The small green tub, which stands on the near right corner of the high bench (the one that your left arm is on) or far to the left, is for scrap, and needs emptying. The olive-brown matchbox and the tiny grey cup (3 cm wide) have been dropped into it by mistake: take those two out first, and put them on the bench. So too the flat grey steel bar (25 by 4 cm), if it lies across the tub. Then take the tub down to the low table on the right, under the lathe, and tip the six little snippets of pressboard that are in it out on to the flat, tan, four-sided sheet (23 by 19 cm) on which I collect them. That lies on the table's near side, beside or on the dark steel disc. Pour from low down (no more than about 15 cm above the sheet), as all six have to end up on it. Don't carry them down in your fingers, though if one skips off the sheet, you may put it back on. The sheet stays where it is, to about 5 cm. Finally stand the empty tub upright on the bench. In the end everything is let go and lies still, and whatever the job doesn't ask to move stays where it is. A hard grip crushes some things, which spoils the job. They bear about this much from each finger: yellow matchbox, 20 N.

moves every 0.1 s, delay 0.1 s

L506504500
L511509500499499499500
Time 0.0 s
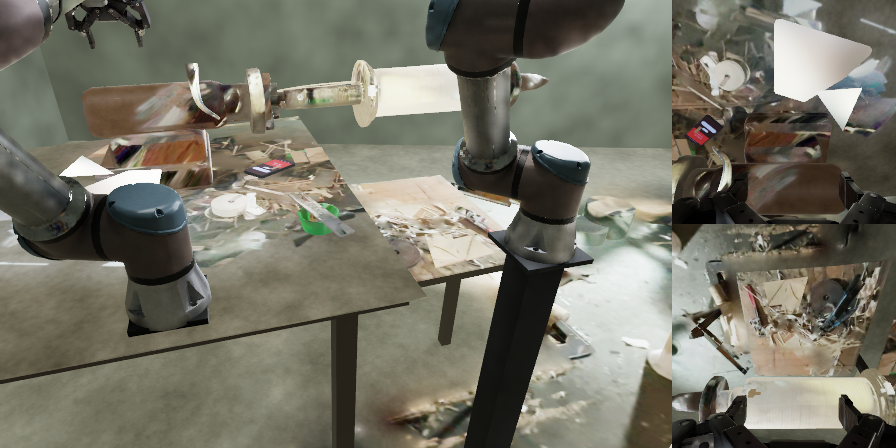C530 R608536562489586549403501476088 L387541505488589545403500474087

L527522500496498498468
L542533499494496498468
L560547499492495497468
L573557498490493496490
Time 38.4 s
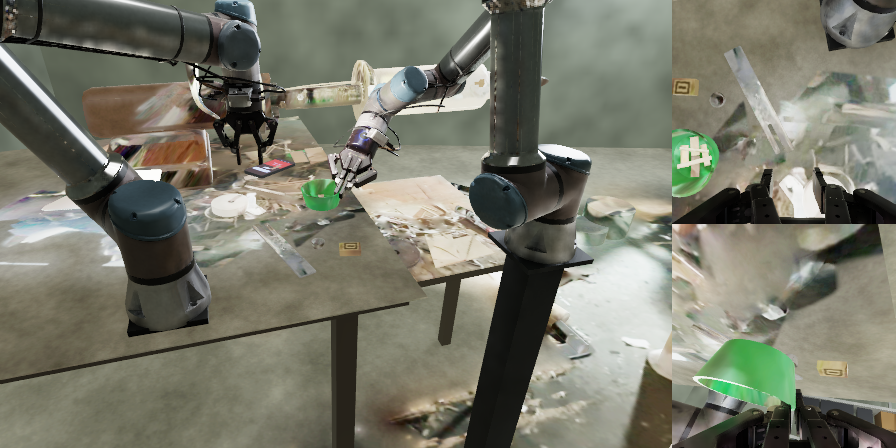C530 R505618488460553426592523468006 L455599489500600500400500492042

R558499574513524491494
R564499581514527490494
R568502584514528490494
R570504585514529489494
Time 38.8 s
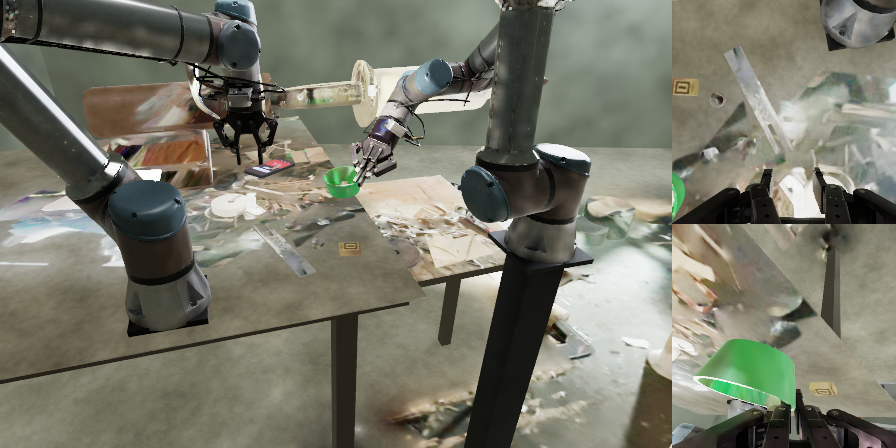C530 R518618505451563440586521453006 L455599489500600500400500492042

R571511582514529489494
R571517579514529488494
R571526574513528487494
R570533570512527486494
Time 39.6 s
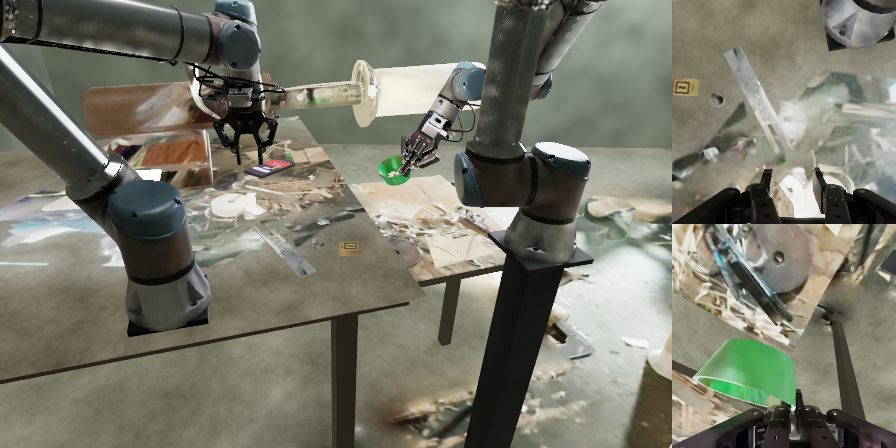C530 R551631541448583480561519423006 L455599489500600500400500492042

R569568551508525482494
R569570550508525482494
R566568547507524483494
R563565544507523484494
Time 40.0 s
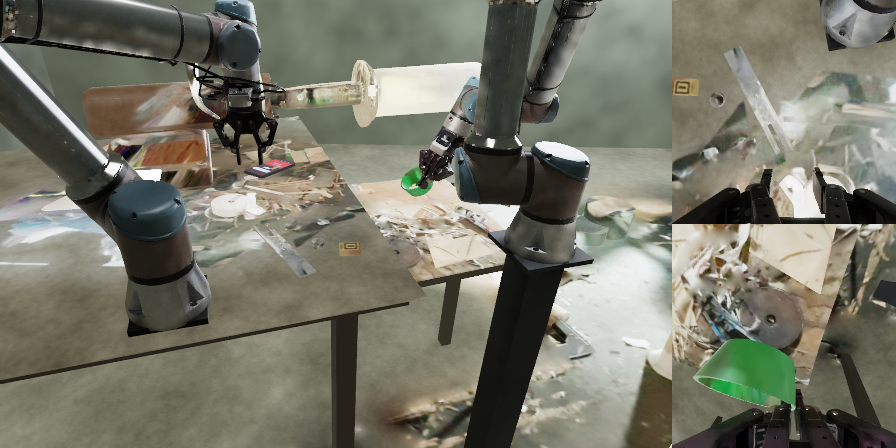C530 R567647554459591495546517413006 L455599489500600500400500492042

R554556538506520486494
R547548532505517488494
R535537524504513491494
R526527518503509493494
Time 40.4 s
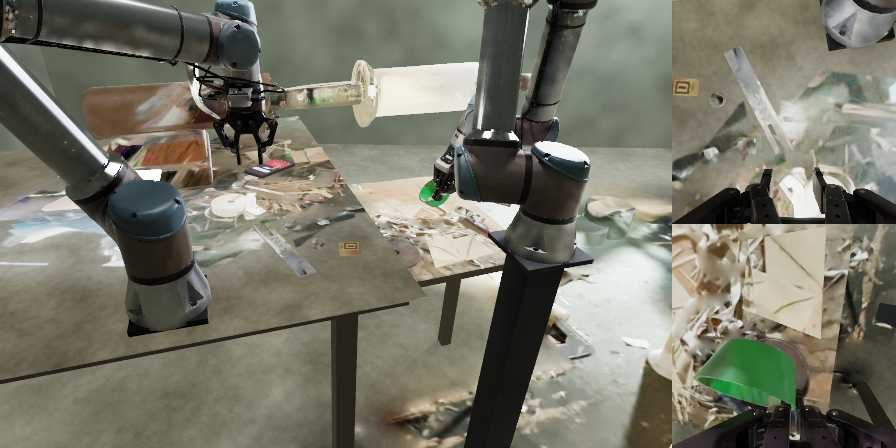C530 R581661563470595506533516407006 L455599489500600500400500492042

R517517512502506496494
R510510508501503498494
R506505505
R503502504
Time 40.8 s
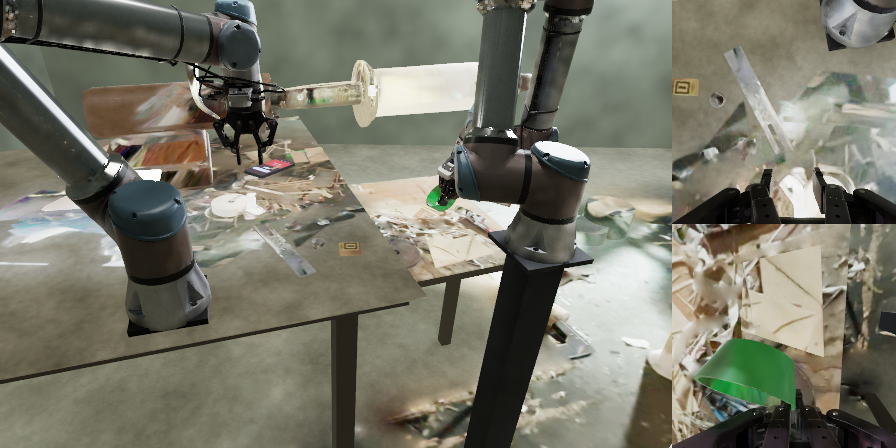C530 R585666567475596509528517405006 L455599489500600500400500492042

R502500503
R501500502
hold
hold
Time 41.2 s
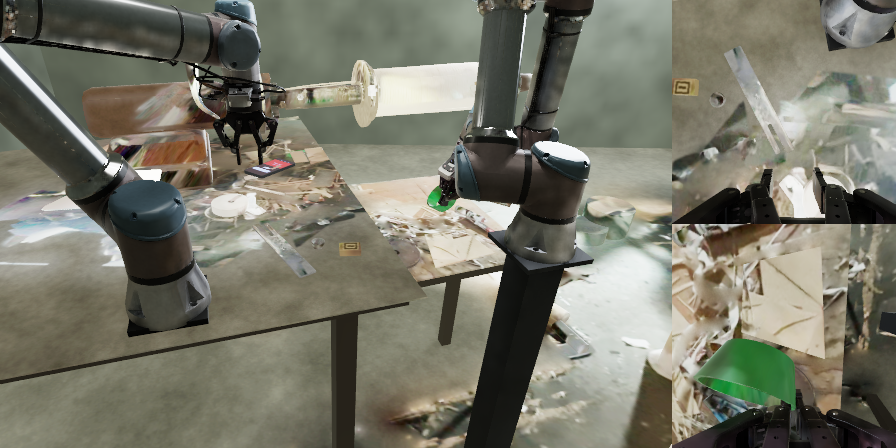C530 R586667567475596510527517405006 L455599489500600500400500492042

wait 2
R503502500500501499494
R506504501500501497494
R516510502501502494494
R525516503501504491494
R536522505501505488494
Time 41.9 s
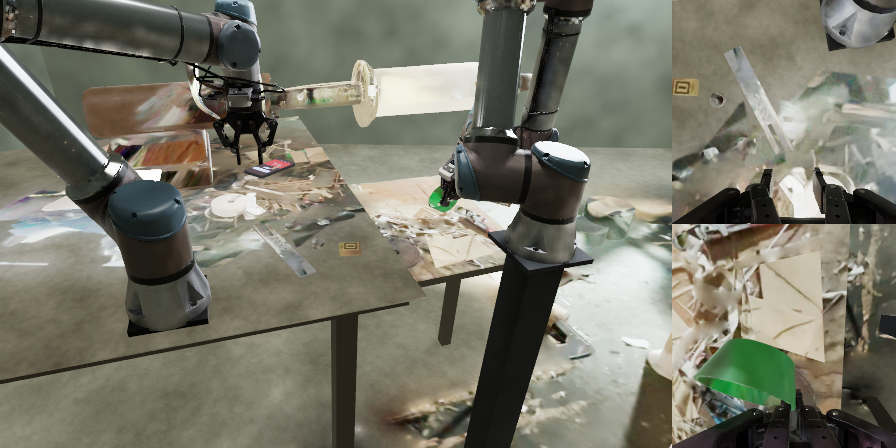C530 R588668568477597510527516405006 L455599489500600500400500492042

R545528505500506485494
R550531506500506484494
R554533507500507482494
R555534507500507482494
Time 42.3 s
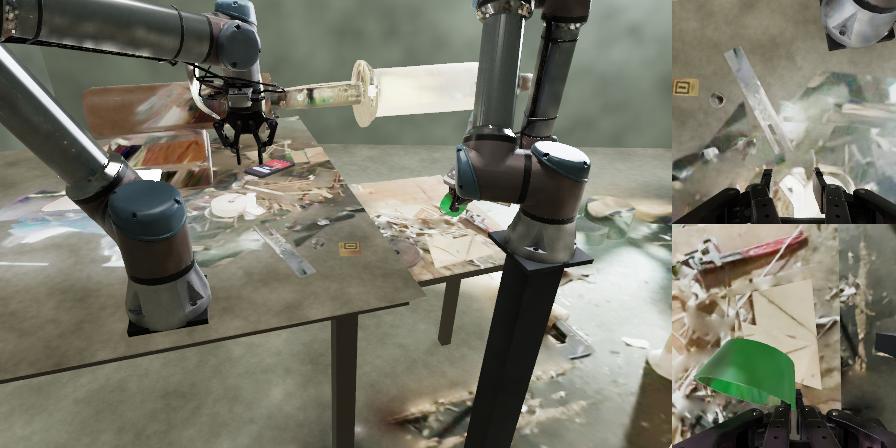C530 R597674569489599511525514404006 L455599489500600500400500492042

R555535507501507481494
R549534506501506480494
R543533505501506479494
R530531504500504476494
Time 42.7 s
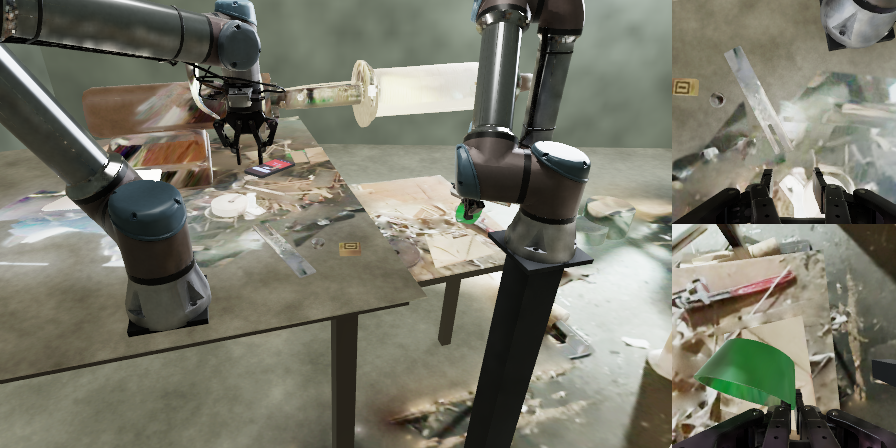C530 R610682571505599512521511403006 L455599489500600500400500492042

R517528502500503473494
R506525501499502471494
R499521501499501470494
R494516501499501470494
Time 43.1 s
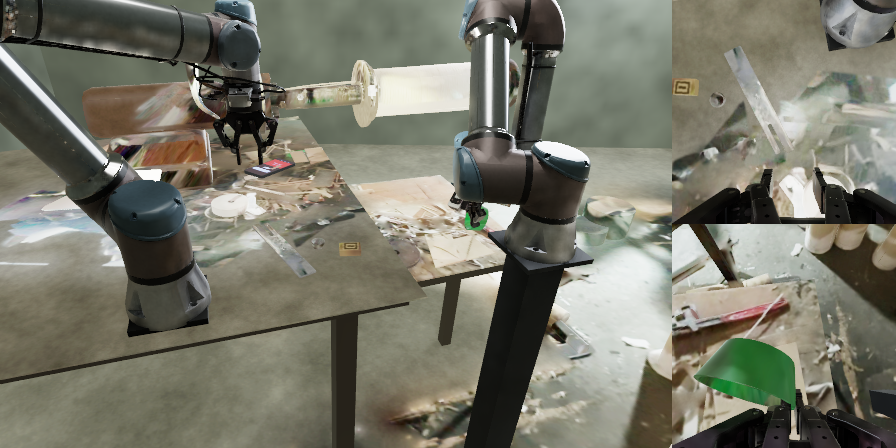C530 R616689572526596511520506402006 L455599489500600500400500492042

R492513501500500471494
R490510500500500471494
R490509500500499471494
R489507500499499471494
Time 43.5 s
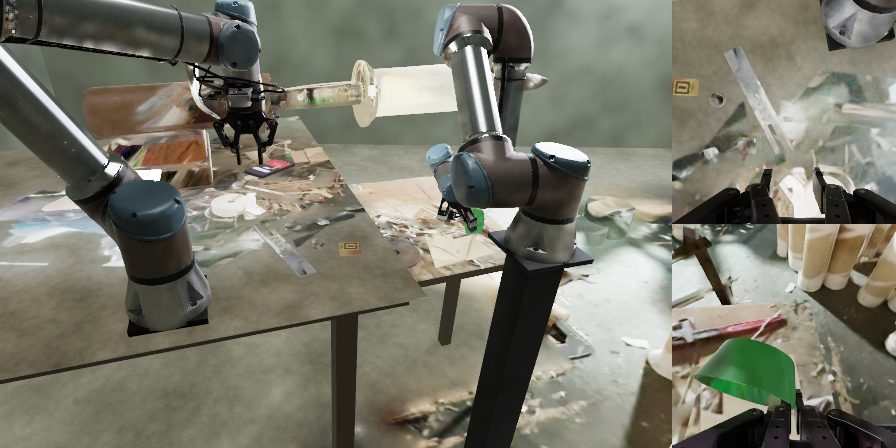C530 R615693572549587510520500402006 L455599489500600500400500492042

R489506500499499471494
R489504500499500471494
R489502501499500471494
R490501501499500473494
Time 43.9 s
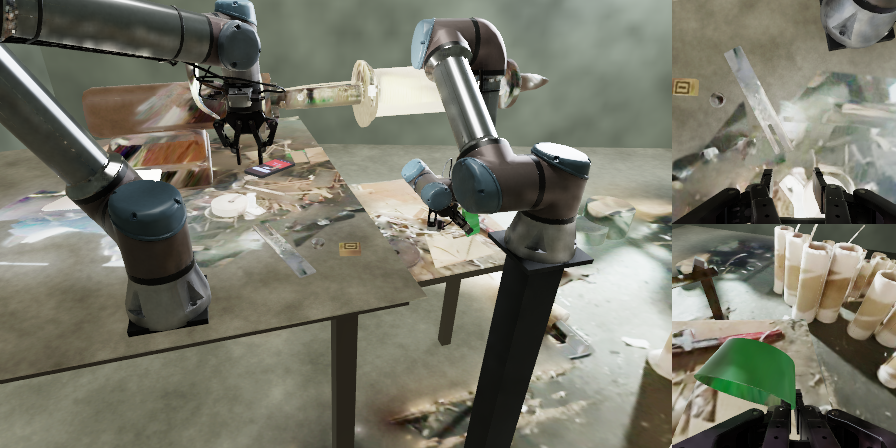C530 R613695572568572510520494402006 L455599489500600500400500492042

R490501501499499475494
R492500501500499480494
R493500500500499484494
R495500500500499490494
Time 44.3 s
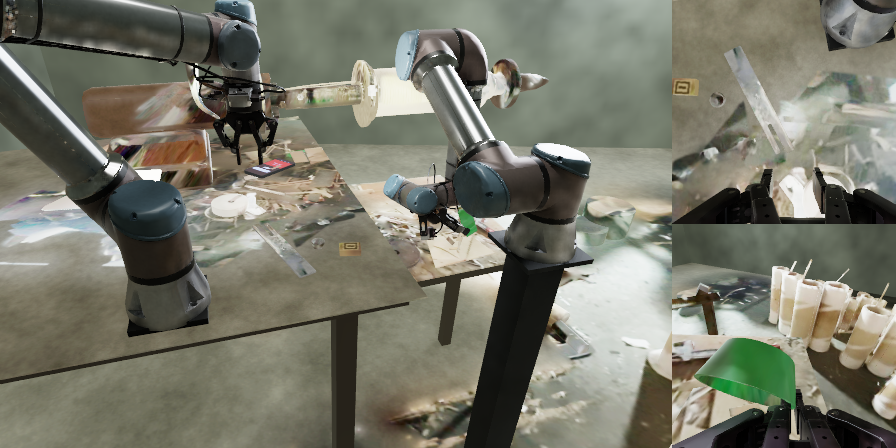C530 R611695572582557509518490402006 L455599489500600500400500492042

R497500500500499494494
R498500500500500497494
hold
hold
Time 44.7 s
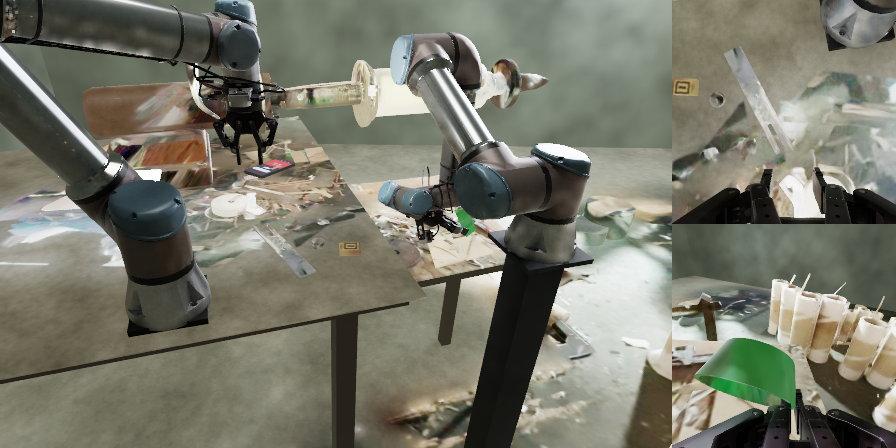C530 R610695572585551510518489402006 L455599489500600500400500492042

hold
hold
hold
hold
